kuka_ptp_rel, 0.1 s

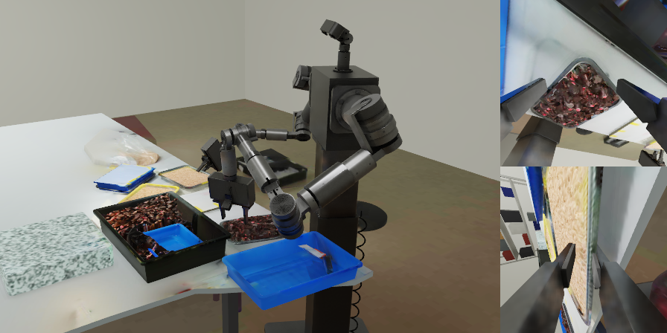R joints 102 -48 -88 -75 88 56 27, 519 -484 20, 68 49 -55, -44 -33 -84, 15. L joints 30 75 -31 -99 -70 108 -129, 411 219 109, -8 -13 -99, 84 -55 0, 79. Camera 528 1773 863, -10 -93 -34, -99 11 0

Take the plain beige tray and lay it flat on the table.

R: PTP_REL {A1 0.16, A2 0.19, A3 0.01, A4 -0.12, A5 -0.06, A6 0.21, A7 0.32}
R: GRIP(23.7)
L: GRIP(79.6)
